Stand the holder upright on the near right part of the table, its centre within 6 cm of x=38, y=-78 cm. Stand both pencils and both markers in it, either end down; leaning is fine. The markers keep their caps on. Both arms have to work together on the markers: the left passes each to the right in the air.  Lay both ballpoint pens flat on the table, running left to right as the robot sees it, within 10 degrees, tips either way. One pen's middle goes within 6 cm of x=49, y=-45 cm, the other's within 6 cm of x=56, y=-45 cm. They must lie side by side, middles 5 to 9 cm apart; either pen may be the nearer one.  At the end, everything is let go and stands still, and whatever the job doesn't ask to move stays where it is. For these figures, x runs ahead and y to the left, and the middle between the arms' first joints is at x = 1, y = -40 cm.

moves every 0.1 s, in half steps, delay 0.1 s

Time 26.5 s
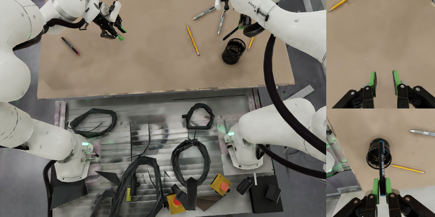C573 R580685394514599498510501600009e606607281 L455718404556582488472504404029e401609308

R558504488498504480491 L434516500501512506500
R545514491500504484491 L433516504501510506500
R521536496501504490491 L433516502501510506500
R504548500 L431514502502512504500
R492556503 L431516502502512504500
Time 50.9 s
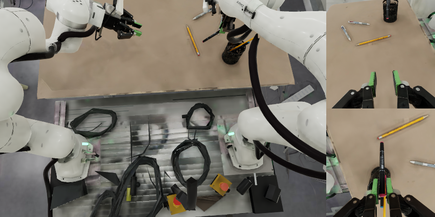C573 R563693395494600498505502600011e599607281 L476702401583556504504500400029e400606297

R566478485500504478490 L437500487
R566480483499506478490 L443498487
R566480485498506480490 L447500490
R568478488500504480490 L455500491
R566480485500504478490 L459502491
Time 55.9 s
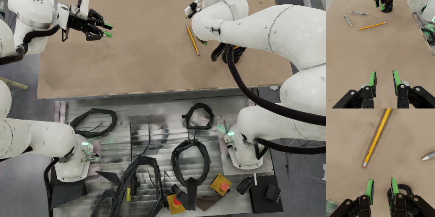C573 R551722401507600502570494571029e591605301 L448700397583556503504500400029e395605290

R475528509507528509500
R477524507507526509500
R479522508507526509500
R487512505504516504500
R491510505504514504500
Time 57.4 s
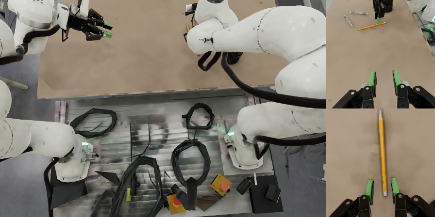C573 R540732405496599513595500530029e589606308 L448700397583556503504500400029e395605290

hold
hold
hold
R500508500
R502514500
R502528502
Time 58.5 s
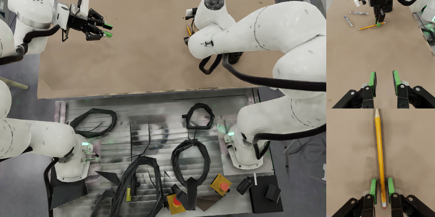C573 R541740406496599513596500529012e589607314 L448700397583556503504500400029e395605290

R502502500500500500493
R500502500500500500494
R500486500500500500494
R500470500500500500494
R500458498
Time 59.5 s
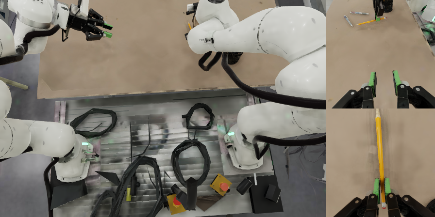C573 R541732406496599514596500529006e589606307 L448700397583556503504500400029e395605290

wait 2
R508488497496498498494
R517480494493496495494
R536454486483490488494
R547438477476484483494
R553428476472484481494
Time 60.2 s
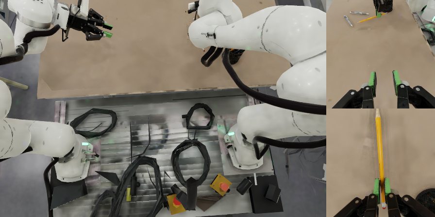C573 R546726403502600505594497535006e590606305 L448700397583556503504500400029e395605290

R553434480472484479494
R550444482472482479494
R546444483472482479494
R542448485474484479494
R540450486474484479494
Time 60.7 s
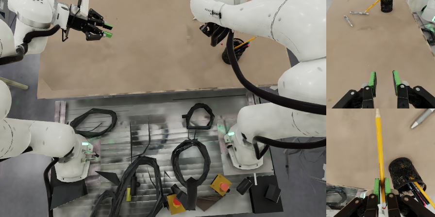C573 R559710397522596482585490551006e590606305 L448700397583556503504500400029e395605290

R536456488472482479494
R534456488472482479494
R531458489472484479494
R533456490472484479494
R531458491472482479494
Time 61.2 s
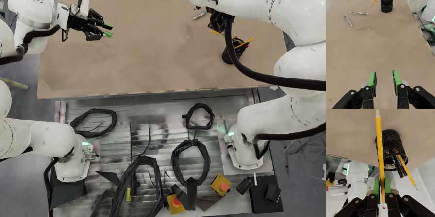C573 R569699393543583464574490567006e590607315 L448700397583556503504500400029e395605290

R529458491474482479494
R531458489474482479494
R534456488474482479494
R538462488474484479494
R540464486474482479494
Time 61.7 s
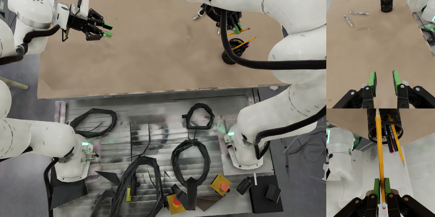C573 R577689390562564455561496579006e588609323 L448700397583556503504500400029e395605290

R546466485472482479494
R548468483474482477494
R540486486478486481494
R529502489481488486494
R511526495491492491494
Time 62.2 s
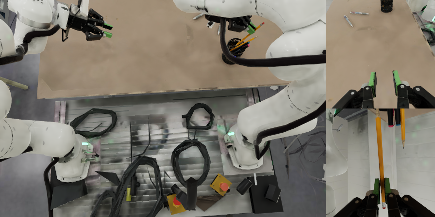C573 R589682385580538454548507588006e587610327 L448700397583556503504500400029e395605290

R498544500496496496494
R490552503
R490550503
R490544503
R490538499
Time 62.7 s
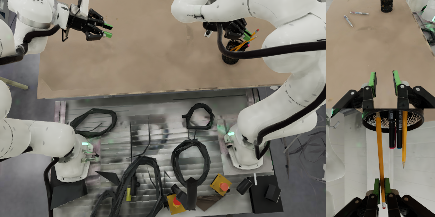C573 R588694386582534455545509589006e586613332 L448700397583556503504500400029e395605290

R492532499
R494530501
R496516502
R496514500
R496514500
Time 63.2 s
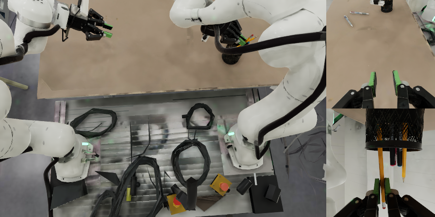C573 R586701386582534455545509589006e585615336 L448700397583556503504500400029e395605290

R496518500
R496516500
R496512502
R496512502
R498510502
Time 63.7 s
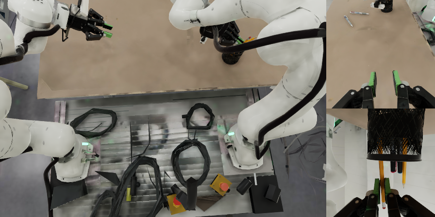C573 R585705386582534455545508589006e584616338 L448700397583556503504500400029e395605290

R498508502
R498506502
R498504500
hold
hold
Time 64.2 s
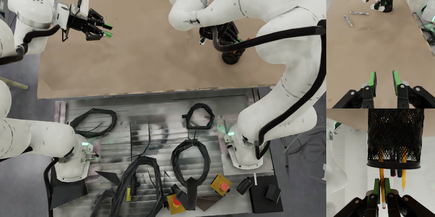C573 R585707386582534455545508589006e584617339 L448700397583556503504500400029e395605290

hold
R498498500502500500522
R498498500502500500522
R491496505500500500520
R485494508500500500512
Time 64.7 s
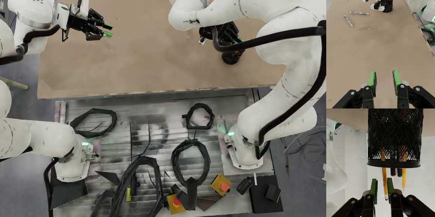C573 R584707386582535455545508589020e584617340 L448700397583556503504500400029e395605290

R471490521502502500500
R463486528504506500500
R469496539511512505500
R481506546519518508500
R492512549525522509500
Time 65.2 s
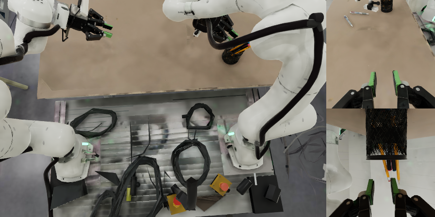C573 R577705393579540453550503586028e582620344 L448700397583556503504500400029e395605290

R492516549527524509500
R492520549527524511500
R493518547525524511500
R495516548527524511500
R492520549527524509500
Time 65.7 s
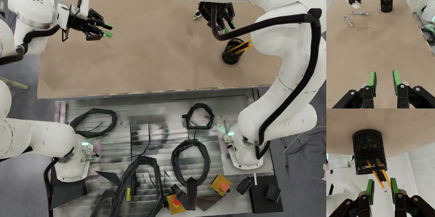C573 R576710406563559449569488572028e585621347 L448700397583556503504500400029e395605290

R493522547527524511500
R493522547525524511500
R495526544527524511500
R495530540527524509500
R496532534527522509500
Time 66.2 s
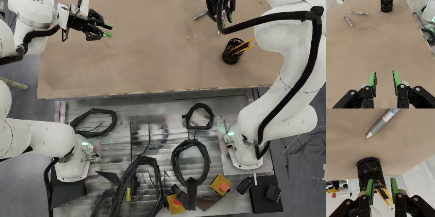C573 R574715418547575454583480552028e588622348 L448700397583556503504500400029e395605290

R496532532527522511500
R497528528527524511500
R499526526527524511500
R495524524529522509500
R496522522529522509500
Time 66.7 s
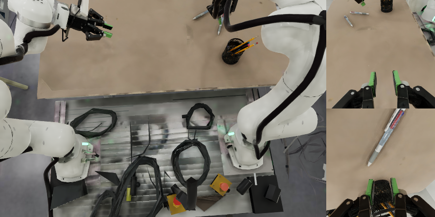C573 R573723428528590468595479523028e592618344 L448700397583556503504500400029e395605290

R498518516527524511500
R498518518527524511500
R500518516527522511500
R496518514527522509500
R499514512527522509500
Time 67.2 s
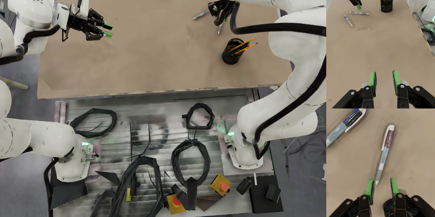C573 R572728434514598488599486497028e594614336 L448700397583556503504500400029e395605290

R499512512523520509500
R499510508517514506500
R499508508515512506500
R499508510517514506500
R499508508517514506500
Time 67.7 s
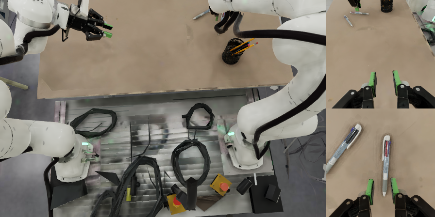C573 R572731437507600505598495479028e594611331 L448700397583556503504500400029e395605290

R499508506514510504500
R500506504510506503500
hold
hold
hold
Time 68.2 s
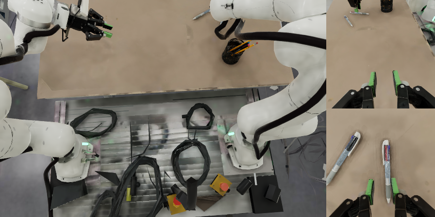C573 R572732438504599513596500471028e595610329 L448700397583556503504500400029e395605290

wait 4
R506506501
R512512501500504500500
R516526502
R516536504
R508534503500502500472
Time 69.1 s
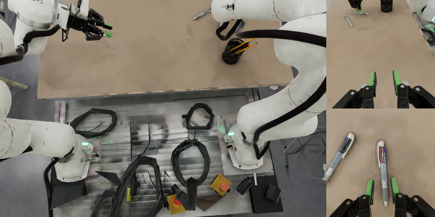C573 R574735438504599513595500470028e595611330 L448700397583556503504500400029e395605290

R502524504500502500472
R498508504502500500475
R498502504502500500484
R500500500500500500491
R502502500500500498491
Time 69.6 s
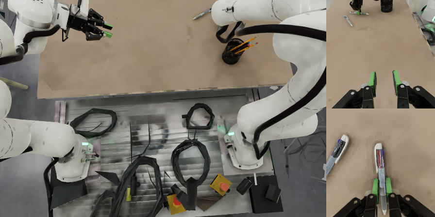C573 R575739439504599513595500470010e595612333 L448700397583556503504500400029e395605290

R500484500500500498491
R500468500
R500458500
R500462500
R498482500
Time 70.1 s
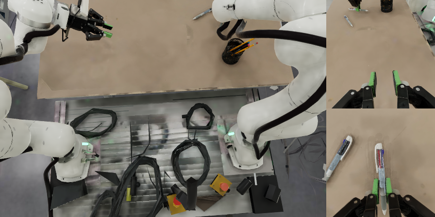C573 R575733439505599514595499470009e595611330 L448700397583556503504500400029e395605290

R498496500
hold
hold
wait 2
R488500499500504502491
R480500498500508502491
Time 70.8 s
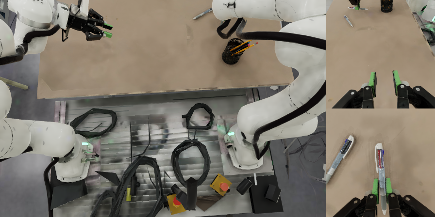C573 R575731439505599513595500469010e595610329 L448700397583556503504500400029e395605290

R458500497500516500491
R444502496500522498491
R432502494500524498491
R434502495500524498491
R436500495500524498491
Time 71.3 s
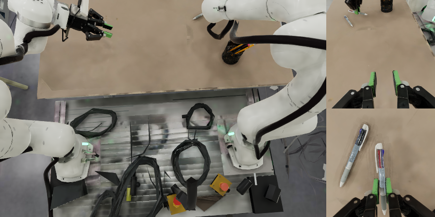C573 R561732437506599512588501453010e592611330 L448700397583556503504500400029e395605290

R434502495500526498491
R434502495500526500491
R436502497498524500491
R436500497498524498491
R434500495500526498491
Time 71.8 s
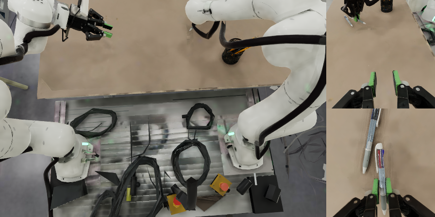C573 R543732435508599510575500434010e587614334 L448700397583556503504500400029e395605290

R432500494500526498491
R436502495500524498491
R436500499500524498491
R434502497500526498491
R438500495500526498491
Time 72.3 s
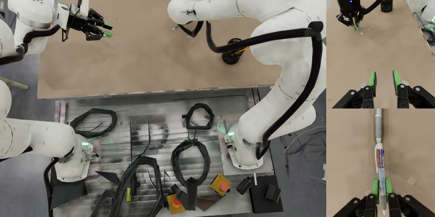C573 R527733433511599508559500419010e581617339 L448700397583556503504500400029e395605290

R444500498500524498491
R452500499500524498491
R454500499500526498491
R458500497500526498491
R462500498500526500491
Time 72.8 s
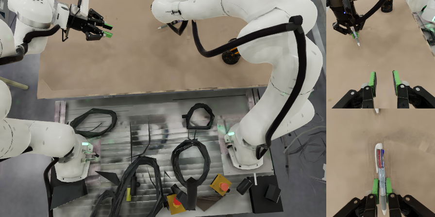C573 R510733432513599505536500407010e574622344 L448700397583556503504500400029e395605290

R468500498500526500491
R470500499500524500491
R472500499500522498491
R474502499500522498491
R484510500500516498491
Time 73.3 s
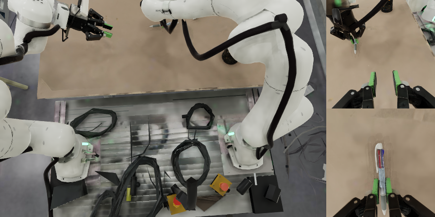C573 R502734431514599502514500401010e569626346 L448700397583556503504500400029e395605290

R490516501500510500491
R498510502
R498508502
R500510500
R500514500
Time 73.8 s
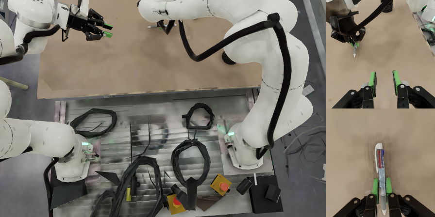C573 R500736431514599501508500400010e567628348 L448700397583556503504500400029e395605290

R502512502
R502508502
R500508500
R500506500500500500519
R500502502500500500519
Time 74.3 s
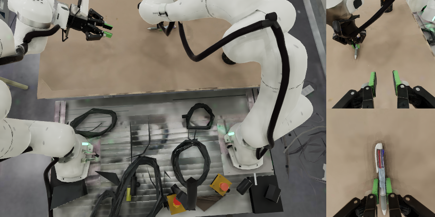C573 R500739431514599501508500400010e566629348 L448700397583556503504500400029e395605290

R502500502500500500518
R502500500500500500510
hold
hold
hold
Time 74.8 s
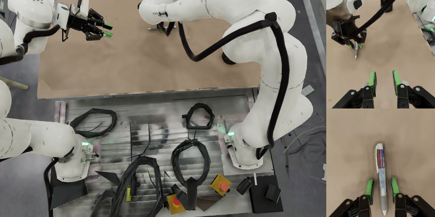C573 R500740431514599501508500400029e567629348 L448700397583556503504500400029e395605290

R502486500
R502472500
R520460498500504498500
R534460498500508498500
R555478496500512500500
R565496493500514500500
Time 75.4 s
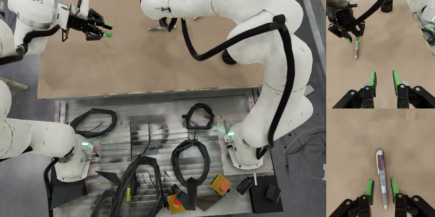C573 R504732431514599501505500400029e569626346 L448700397583556503504500400029e395605290

R569504494500514500500
R565502495500512500500
R565498495500512500500
R567500496500514500500
R567502496502514500500
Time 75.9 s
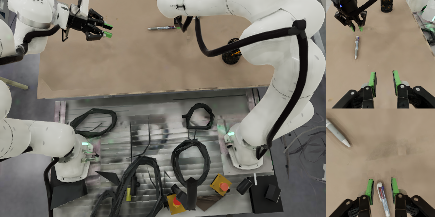C573 R523732430515599498491500400029e576619341 L448700397583556503504500400029e395605290

R567500496502514500500
R565500493500514500500
R565500493500514502500
R565500495500514502500
R567500496500512500500
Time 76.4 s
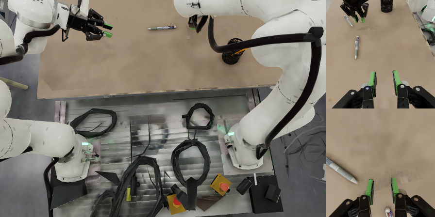C573 R539732429514599497479500402029e582615336 L448700397583556503504500400029e395605290

R567498496500512500500
R565500495500514500500
R567500496500514500500
R565500497502514500500
R565500495502514500500
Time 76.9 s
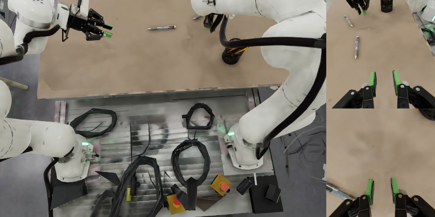C573 R559732428513599495465500406029e588612332 L448700397583556503504500400029e395605290

R567500494500512500500
R565500495500512500500
R565500497500514500500
R565500495500514500500
R565500495500514500500
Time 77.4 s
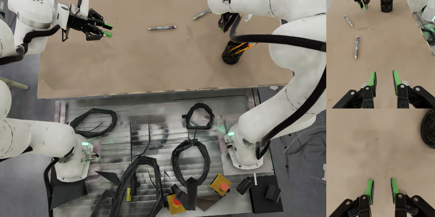C573 R578732427512599493453500412029e592610329 L448700397583556503504500400029e395605290

R565500495500512500500
R567500496500512500500
R563498491500514500500
R560500485500514500500
R556500472500512500500
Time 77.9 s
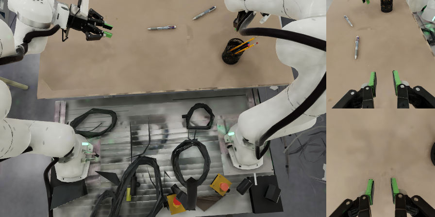C573 R595732426511599491441500419029e596609326 L448700397583556503504500400029e395605290

R554500464502512500500
R555498458502514500500
R555500458500514498500
R555500460500512498500
R553500462500512498500
